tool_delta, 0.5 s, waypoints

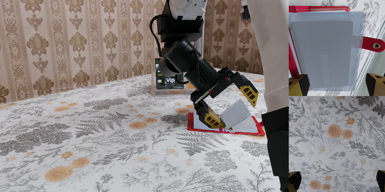R 366 58 724, -17 98 8, 45 0 89, 92. L 196 188 481, 68 71 -16, 70 -70 -13, 71. Camera 228, 0 30 95, 100 0 0

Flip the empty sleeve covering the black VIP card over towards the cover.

R500500500500500500499 L484532472533499505501
